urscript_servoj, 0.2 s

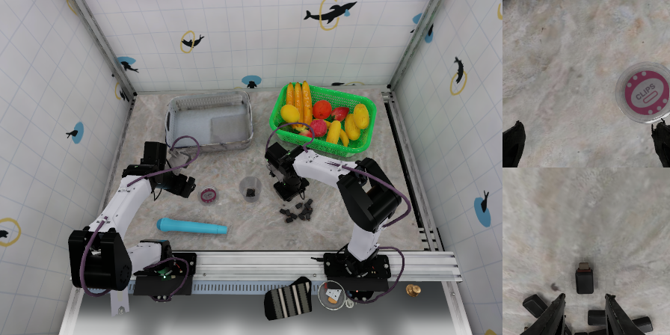R joints 42 102 64 -52 0 6, 231 -106 37, 0 0 -100, 57 -82 0, 28. L joints -4 68 43 -43 9 19, 255 264 98, 37 -17 -91, -41 -91 0, 92. Camera -176 -29 971, 48 5 -87, 2 -100 -5
servoj([0.7363, 1.7752, 1.1097, -0.9047, -0.0060, 0.1033]) # right
rq_move(177) # right
servoj([-0.0740, 1.1848, 0.7455, -0.7492, 0.1490, 0.3305]) # left
rq_move(1) # left

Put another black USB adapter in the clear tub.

servoj([0.7381, 1.8181, 1.0970, -0.8620, -0.0046, 0.0702]) # right
rq_move(178) # right
rq_move(0) # left
